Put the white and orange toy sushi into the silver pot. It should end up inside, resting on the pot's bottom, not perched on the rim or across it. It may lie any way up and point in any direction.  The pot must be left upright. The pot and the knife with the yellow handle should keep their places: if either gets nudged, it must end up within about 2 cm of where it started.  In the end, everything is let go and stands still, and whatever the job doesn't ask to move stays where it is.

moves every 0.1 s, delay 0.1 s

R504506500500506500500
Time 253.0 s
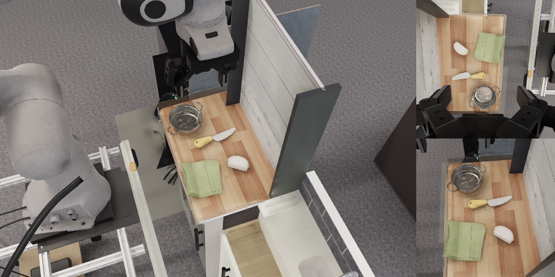C555 R499660391499600498406499465085e388575353

R509512500500513500500
R516523499500524500500
R522533499500532500500
R525542499500538500493
R526548500500541501493
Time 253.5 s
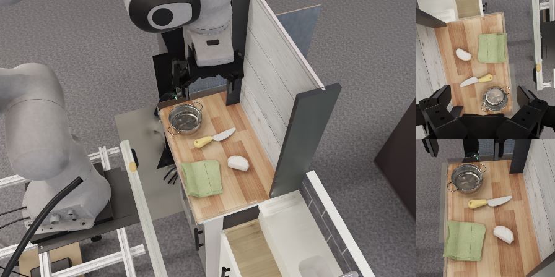C555 R504666390500600499400500492083e394573356

R525550500500543501493
R524551501500544501500
R523551501501545501495
R522551501501545500500
R521551501501545500495
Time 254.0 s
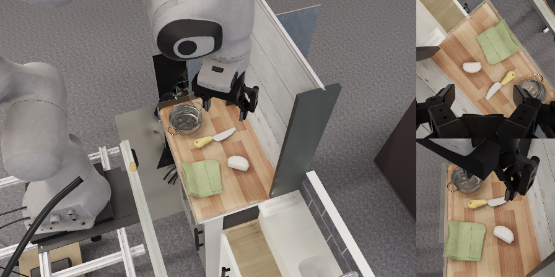C555 R514683390500600499411500546072e409569364

R519551501500545500500
R517552501501545500495
R516553502501545500500
R514553501501544500495
R512554501501544501500
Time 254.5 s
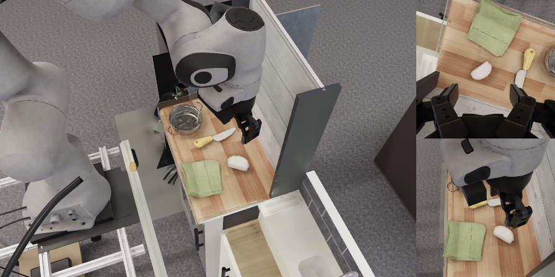C555 R520700390500600500449500586066e427568368

R510551501500541501500
R509547501500538500500
R508539501499531500500
R507533501500526500500
R506524501500519500500
